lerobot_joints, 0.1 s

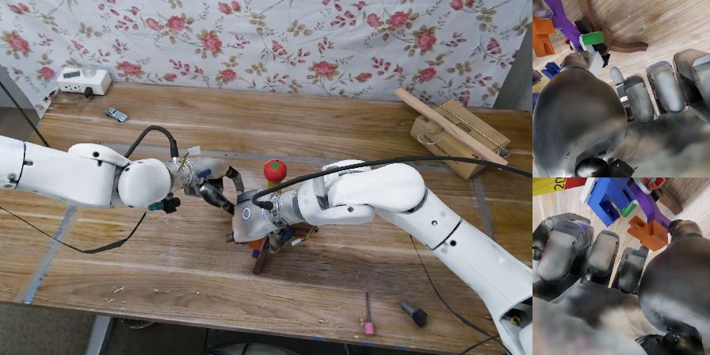R joints -17 -45 -48 -114 -48 44 43, 427 7 143, 0 0 -100, -28 -96 0, 38, tips 29 -134 247, 29 -183 246, 29 -143 144, 51 -138 138, 63 -148 117. L joints -57 49 142 -119 -49 22 17, 508 52 156, -22 -44 -87, 96 6 -28, 32, tips -44 149 230, -42 190 229, -14 157 133, 6 159 130, 23 168 117. Camera 36 -36 891, 60 4 -80, 6 -100 0
{"right_j1.pos": -17.1, "right_j2.pos": -45.0, "right_j3.pos": -48.2, "right_j4.pos": -114.1, "right_j5.pos": -47.8, "right_j6.pos": 44.3, "right_j7.pos": 42.5, "right_grip.pos": 40, "right_thumb_x.pos": 28.8, "right_thumb_y.pos": -134.5, "right_thumb_z.pos": 246.8, "right_index_x.pos": 29.0, "right_index_y.pos": -182.7, "right_index_z.pos": 246.0, "right_middle_x.pos": 28.6, "right_middle_y.pos": -142.8, "right_middle_z.pos": 144.4, "right_ring_x.pos": 50.8, "right_ring_y.pos": -138.5, "right_ring_z.pos": 137.7, "right_little_x.pos": 63.1, "right_little_y.pos": -148.3, "right_little_z.pos": 117.0, "left_j1.pos": -56.7, "left_j2.pos": 48.7, "left_j3.pos": 142.4, "left_j4.pos": -119.4, "left_j5.pos": -49.3, "left_j6.pos": 22.4, "left_j7.pos": 17.3, "left_grip.pos": 34, "left_thumb_x.pos": -44.1, "left_thumb_y.pos": 148.6, "left_thumb_z.pos": 229.8, "left_index_x.pos": -42.4, "left_index_y.pos": 189.8, "left_index_z.pos": 229.2, "left_middle_x.pos": -14.1, "left_middle_y.pos": 157.2, "left_middle_z.pos": 132.9, "left_ring_x.pos": 5.7, "left_ring_y.pos": 159.4, "left_ring_z.pos": 129.9, "left_little_x.pos": 23.5, "left_little_y.pos": 168.4, "left_little_z.pos": 117.1}

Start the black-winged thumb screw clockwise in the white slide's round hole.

{"right_j1.pos": -14.7, "right_j2.pos": -45.5, "right_j3.pos": -47.2, "right_j4.pos": -115.9, "right_j5.pos": -43.1, "right_j6.pos": 43.9, "right_j7.pos": 45.9, "right_grip.pos": 42, "right_thumb_x.pos": 28.8, "right_thumb_y.pos": -134.6, "right_thumb_z.pos": 246.8, "right_index_x.pos": 29.1, "right_index_y.pos": -182.6, "right_index_z.pos": 246.0, "right_middle_x.pos": 28.6, "right_middle_y.pos": -142.8, "right_middle_z.pos": 144.4, "right_ring_x.pos": 50.8, "right_ring_y.pos": -138.5, "right_ring_z.pos": 137.7, "right_little_x.pos": 63.1, "right_little_y.pos": -148.3, "right_little_z.pos": 117.0, "left_j1.pos": -56.7, "left_j2.pos": 48.7, "left_j3.pos": 142.4, "left_j4.pos": -119.4, "left_j5.pos": -49.3, "left_j6.pos": 22.4, "left_j7.pos": 17.3, "left_grip.pos": 36, "left_thumb_x.pos": -44.0, "left_thumb_y.pos": 148.9, "left_thumb_z.pos": 229.7, "left_index_x.pos": -42.1, "left_index_y.pos": 189.2, "left_index_z.pos": 229.0, "left_middle_x.pos": -14.1, "left_middle_y.pos": 157.3, "left_middle_z.pos": 132.8, "left_ring_x.pos": 5.7, "left_ring_y.pos": 159.3, "left_ring_z.pos": 130.0, "left_little_x.pos": 23.5, "left_little_y.pos": 168.4, "left_little_z.pos": 117.1}
